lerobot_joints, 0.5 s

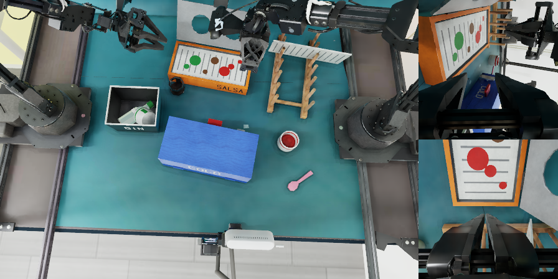R joints -25 13 10 1 66 -16, 165 -97 111, 0 3 -100, 99 -16 0, 0. L joints 61 5 50 -95 61 53, 199 153 123, -12 -93 -35, -6 -35 93, 36. Camera -277 6 836, 27 0 -96, 4 -100 1
{"right_j1.pos": -25.2, "right_j2.pos": 12.6, "right_j3.pos": 9.7, "right_j4.pos": 0.9, "right_j5.pos": 65.7, "right_j6.pos": -16.0, "right_grip.pos": 0, "left_j1.pos": 61.0, "left_j2.pos": 5.0, "left_j3.pos": 50.3, "left_j4.pos": -95.0, "left_j5.pos": 60.7, "left_j6.pos": 53.0, "left_grip.pos": 55}

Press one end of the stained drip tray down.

{"right_j1.pos": -24.4, "right_j2.pos": 13.0, "right_j3.pos": 10.7, "right_j4.pos": 0.4, "right_j5.pos": 64.4, "right_j6.pos": -15.0, "right_grip.pos": 0, "left_j1.pos": 59.9, "left_j2.pos": 5.4, "left_j3.pos": 50.8, "left_j4.pos": -96.5, "left_j5.pos": 60.4, "left_j6.pos": 53.9, "left_grip.pos": 55}
